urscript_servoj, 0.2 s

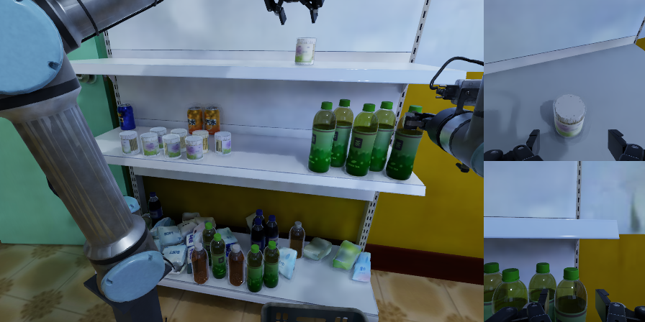R joints 128 -98 105 -2 113 2, 429 -117 758, 97 24 -7, 25 -97 0, 56. L joints -115 -79 -76 -72 107 -197, 449 216 970, 72 -1 -70, -2 -100 0, 79. Camera -292 -57 908, 78 48 -40, 52 -86 -1
servoj([2.2276, -1.7164, 1.8327, -0.0380, 1.9785, 0.0343]) # right
rq_move(92) # right
servoj([-2.0086, -1.3778, -1.3186, -1.2617, 1.8692, -3.4407]) # left
rq_move(24) # left

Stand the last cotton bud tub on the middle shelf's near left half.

servoj([-2.0046, -1.3810, -1.3196, -1.2552, 1.8665, -3.4370]) # left
rq_move(23) # left
